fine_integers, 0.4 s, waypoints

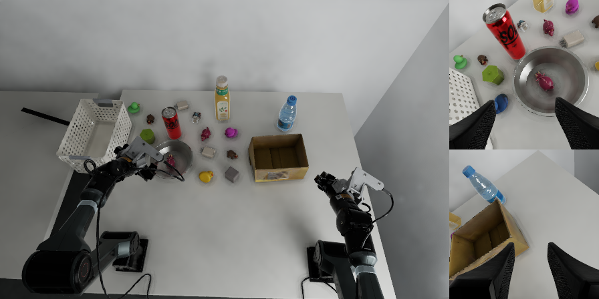R 215 -313 152, 79 -1 -61, -31 -87 -39, 43. L 271 282 146, 67 -14 -72, -49 -82 -29, 77. Camera -167 -8 939, 52 3 -85, 5 -100 -1
21530,-31341,15158,-25472,6888,-12498,4312,27138,28239,14574,-26920,9037,-11271,7693

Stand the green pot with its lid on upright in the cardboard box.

23605,-29423,14086,-24682,11077,-6677,3416,34550,30234,12430,-26422,15766,-7166,7552
